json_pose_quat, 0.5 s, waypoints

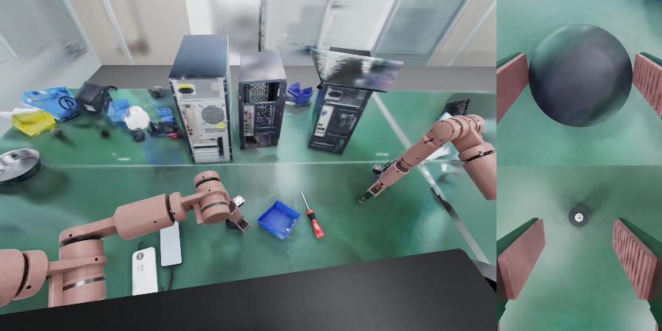R 425 -528 81, 9 6 -99, 55 -83 0, 49. L 393 -22 44, 15 -19 -97, -79 -61 0, 70. Base. Head -6 50. Camera 61 -8 756, 62 -10 -78, -13 -99 2
{"right": {"position": [0.425, -0.528, 0.081], "rotation": [0.014, -0.956, -0.288, -0.053], "gripper": 0.049}, "left": {"position": [0.393, -0.022, 0.044], "rotation": [0.054, 0.891, -0.437, 0.109], "gripper": 0.070}, "base": [0.000, 0.000, 0.000], "head": [-0.102, 0.873]}

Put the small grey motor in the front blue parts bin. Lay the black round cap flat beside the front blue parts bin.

{"right": {"rotation": [0.014, -0.956, -0.289, -0.054], "gripper": 0.050}, "left": {"position": [0.394, -0.023, 0.016], "rotation": [0.049, 0.893, -0.433, 0.108], "gripper": 0.053}, "base": [0.000, 0.000, 0.001], "head": [-0.103, 0.871]}
